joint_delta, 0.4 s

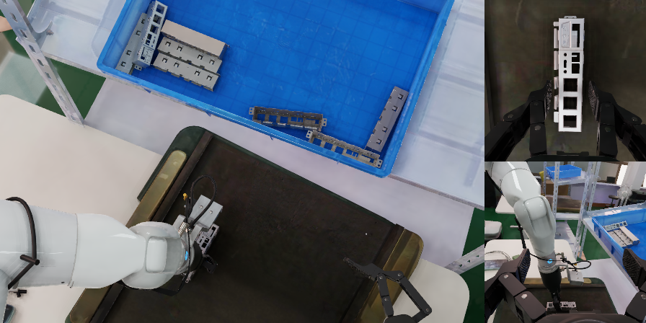R joints 65 -33 -23 73 -38 -83 7, 392 -72 530, 23 97 -11, 97 -22 14, 99. L joints -95 68 106 -81 118 63 -156, 464 168 75, 25 2 -97, -8 -100 -4, 42. Camera 223 -41 1285, 36 16 -92, 40 -92 0

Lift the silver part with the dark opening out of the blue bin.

L453494487498451529533501
